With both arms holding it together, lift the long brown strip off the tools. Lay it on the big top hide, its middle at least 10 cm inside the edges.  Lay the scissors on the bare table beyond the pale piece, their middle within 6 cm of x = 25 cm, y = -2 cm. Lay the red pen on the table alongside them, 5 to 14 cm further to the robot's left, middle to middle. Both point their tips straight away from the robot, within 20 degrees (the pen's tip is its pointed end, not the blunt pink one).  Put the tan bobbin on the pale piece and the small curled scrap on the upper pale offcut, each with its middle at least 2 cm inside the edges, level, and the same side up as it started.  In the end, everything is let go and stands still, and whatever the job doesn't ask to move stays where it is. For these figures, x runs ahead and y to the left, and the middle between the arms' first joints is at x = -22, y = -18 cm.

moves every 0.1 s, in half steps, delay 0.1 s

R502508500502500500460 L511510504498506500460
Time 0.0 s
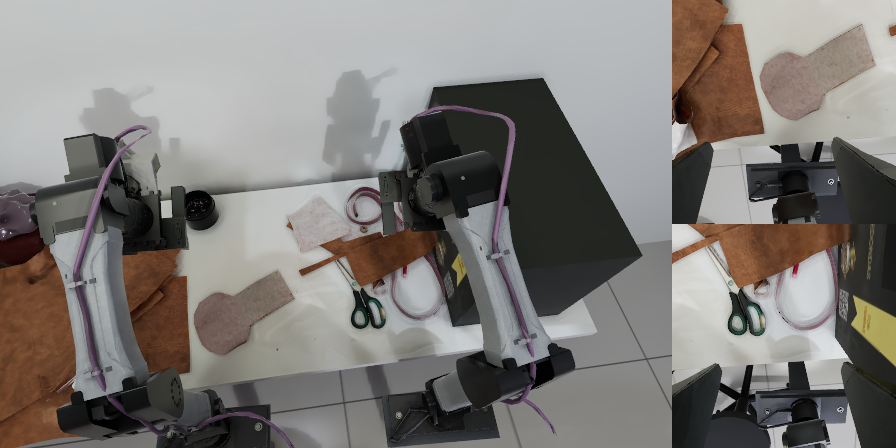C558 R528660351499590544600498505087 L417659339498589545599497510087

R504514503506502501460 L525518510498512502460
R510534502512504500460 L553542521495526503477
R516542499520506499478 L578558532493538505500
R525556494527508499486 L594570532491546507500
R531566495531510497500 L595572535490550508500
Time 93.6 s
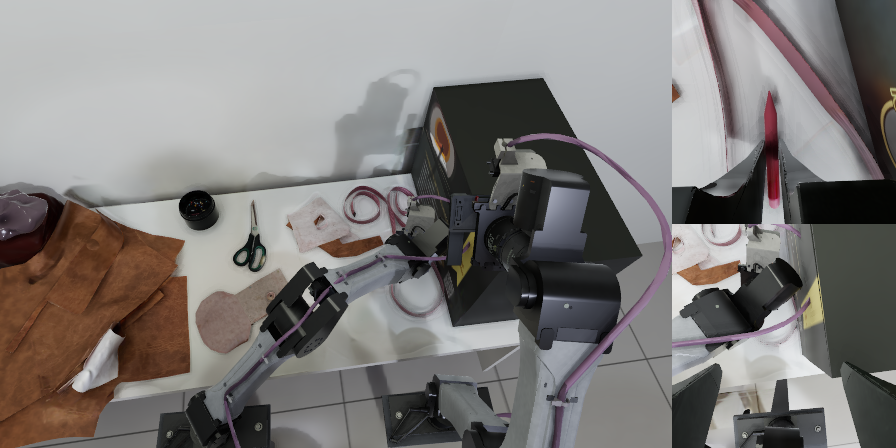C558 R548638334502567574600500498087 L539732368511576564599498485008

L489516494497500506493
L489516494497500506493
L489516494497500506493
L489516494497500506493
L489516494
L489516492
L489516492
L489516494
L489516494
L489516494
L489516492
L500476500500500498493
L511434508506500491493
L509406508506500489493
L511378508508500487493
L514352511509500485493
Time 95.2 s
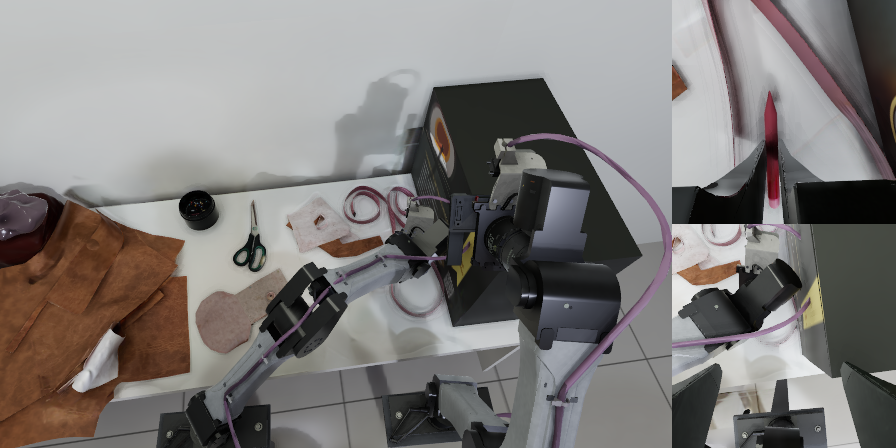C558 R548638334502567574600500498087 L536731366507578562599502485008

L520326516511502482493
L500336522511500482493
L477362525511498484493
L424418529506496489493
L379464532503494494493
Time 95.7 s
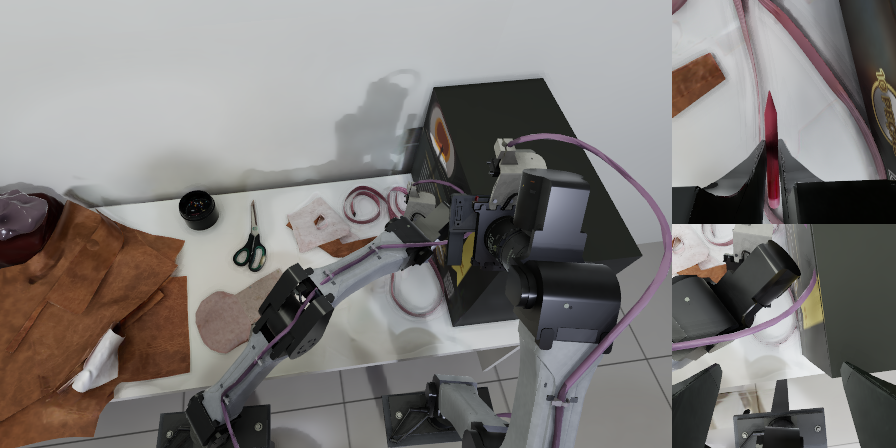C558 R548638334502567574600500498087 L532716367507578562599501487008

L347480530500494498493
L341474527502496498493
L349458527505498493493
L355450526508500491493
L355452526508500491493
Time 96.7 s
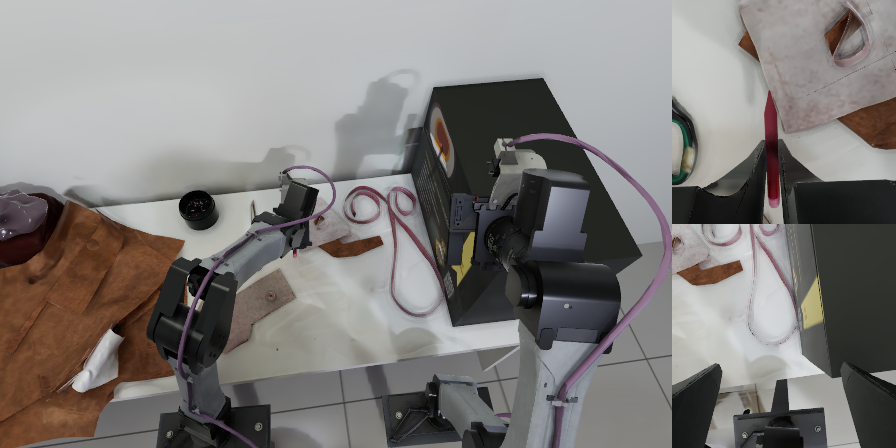C558 R548638334502567574600500498087 L462720377495580560600502506008

L359466528509506495493
L359466528509506495493
L363468529511508496493
L365470531511508496493
L400496527511510496493
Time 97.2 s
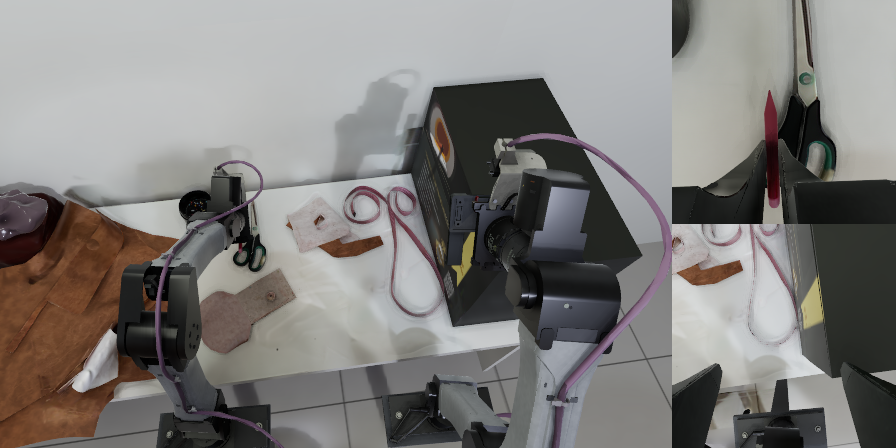C558 R548638334502567574600500498087 L428721380491580559599501513008

L436522528511512498493
L476542520507514497493
L497554506501512496493
L503538505503510496493
L503520507505508497493
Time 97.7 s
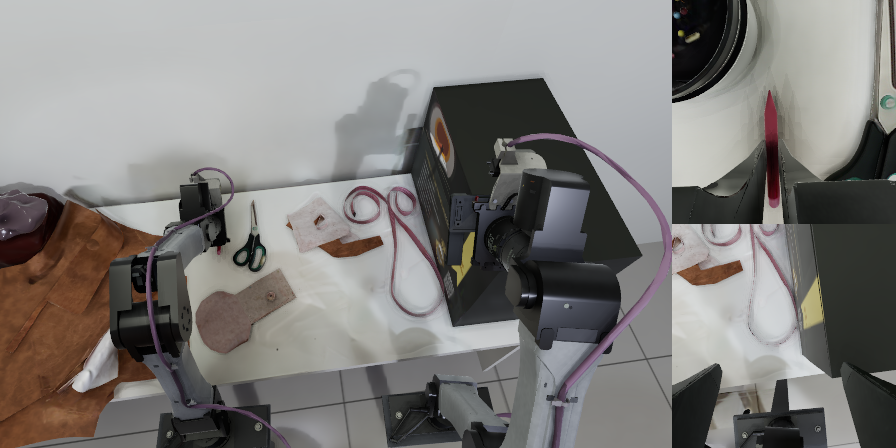C558 R548638334502567574600500498087 L420731382493579561599500511008

L503502509505506497493
L502492511505506497493
L500492510505504497517
L500492510505504497517
L500492510505504497513
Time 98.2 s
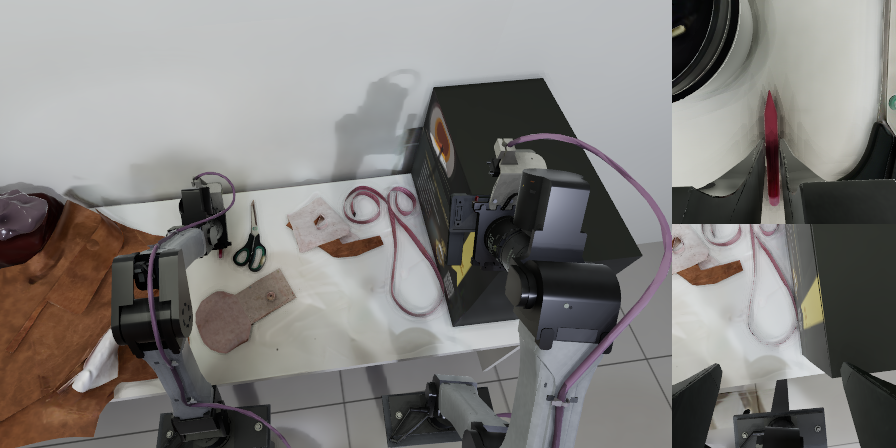C558 R548638334502567574600500498087 L419732382494579561599500511023

L503490509505506497500
L503490509504504499500
L503490509
L501492506
L499492506
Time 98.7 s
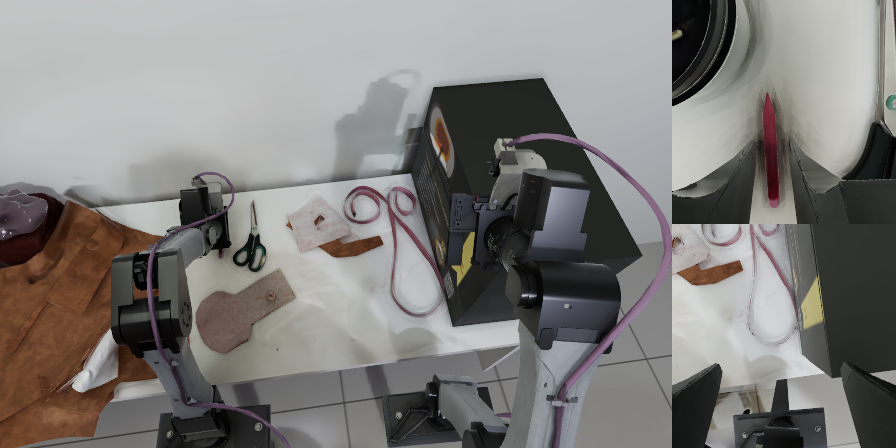C558 R548638334502567574600500498087 L420732383496578562600499509024

L499492506
L499494504
L499494504
L499494504
L499494504
L499494504
L499494504
L497494504
L497494504
L499494504
L499494504
L499494504
L499494504
L499494504
L499494504
L500496502
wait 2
L499474506506500501500
L498450510512500500500
L498428510514500500500
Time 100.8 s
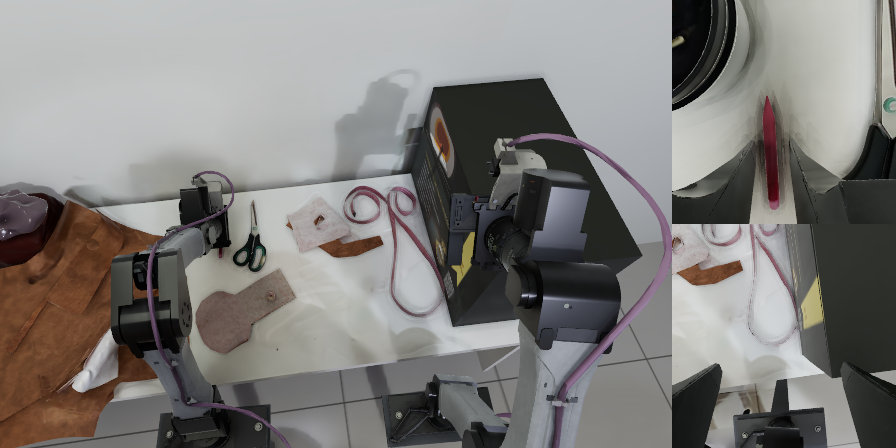C558 R548638334502567574600500498087 L420730384496577564600499508024

L499416508514500502500
L503408496506500501500
L504404487
L518404465504500501540
L530406446508500499540
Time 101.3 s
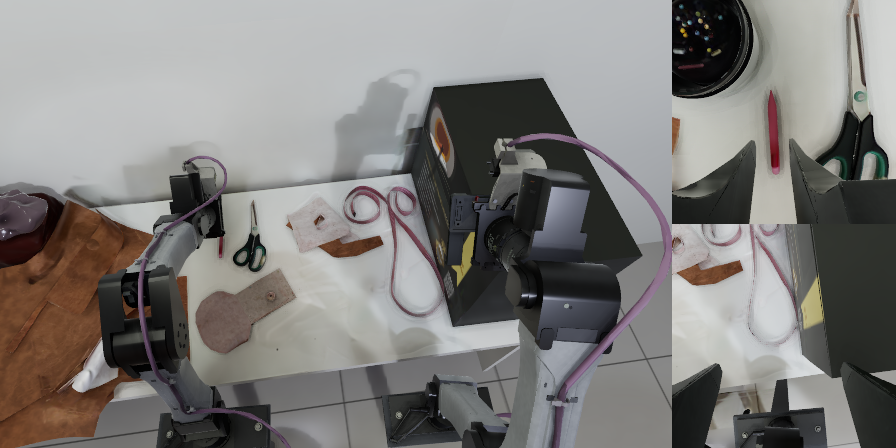C558 R548638334502567574600500498087 L420712382495575566600499508041

L540418424508500499540
L553440406506500499525
L551462403502500498516
L544466412500498498500
L530480434500496498500
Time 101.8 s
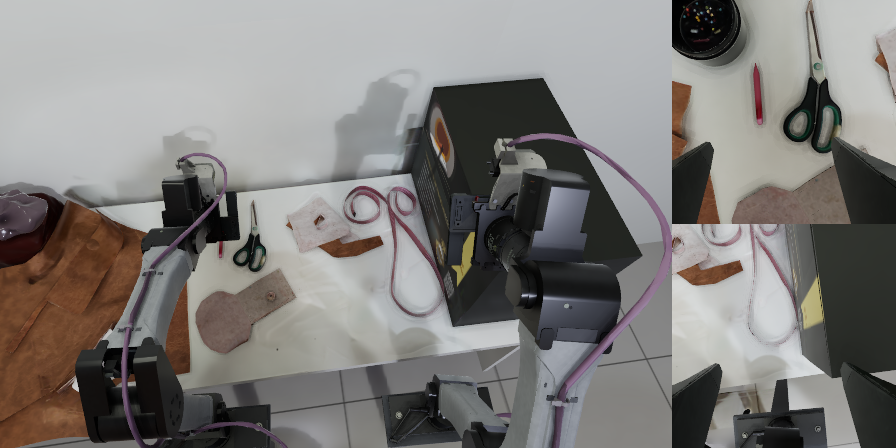C558 R548638334502567574600500498087 L428693369496568573600499506086

L521496451
L512520468492496499500
L506534475490496500500
L503536480490498500500
L505534481490498500500
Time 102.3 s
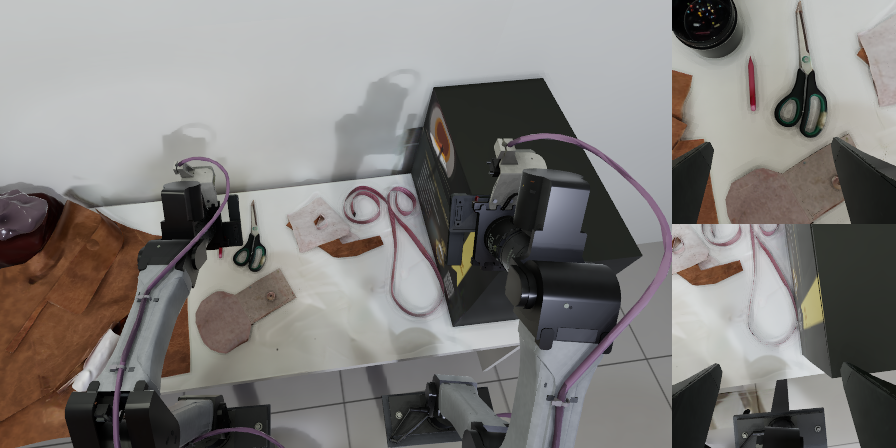C558 R548638334502567574600500498087 L430688363495565576600499508086

L505530483490500498500
L505530483490500498500
L504526487492500499500
L503516492
L503508496
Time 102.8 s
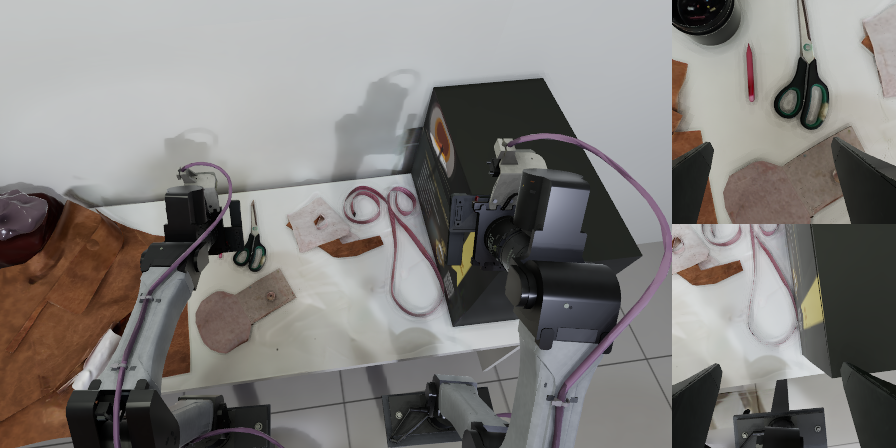C558 R548638334502567574600500498087 L431691361495568573600499508086

hold
hold
hold
hold
hold
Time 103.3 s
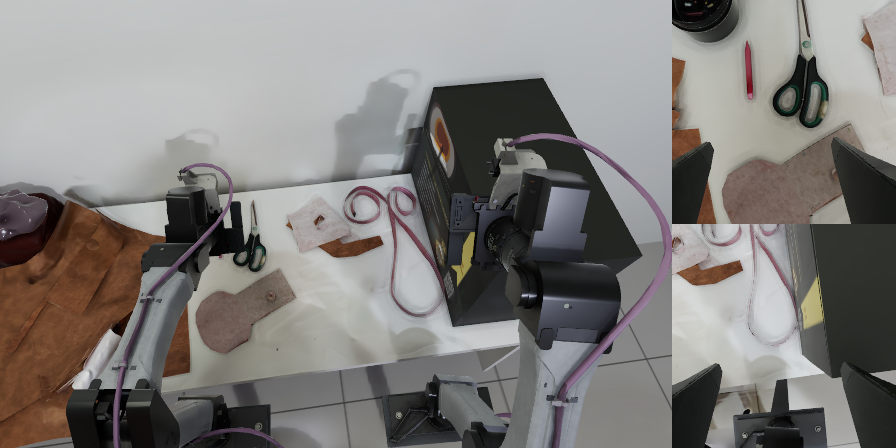C558 R548638334502567574600500498087 L431691361495568573600498508086

hold
hold
hold
hold
hold
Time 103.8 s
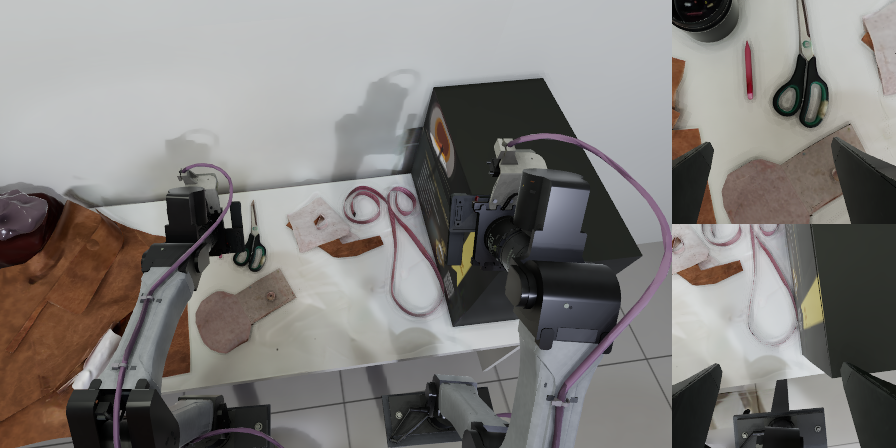C558 R548638334502567574600500498087 L431691361495568573600498508086

hold
hold
hold
hold
hold
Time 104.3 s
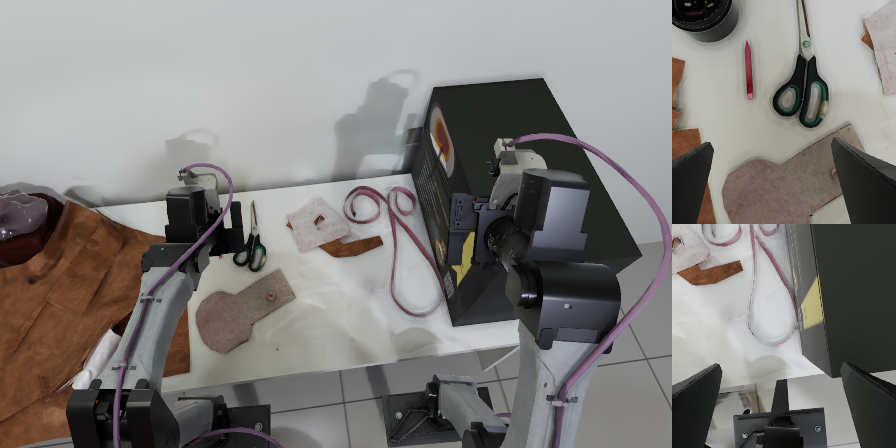C558 R548638334502567574600500498087 L431691361495568573600498508086

done
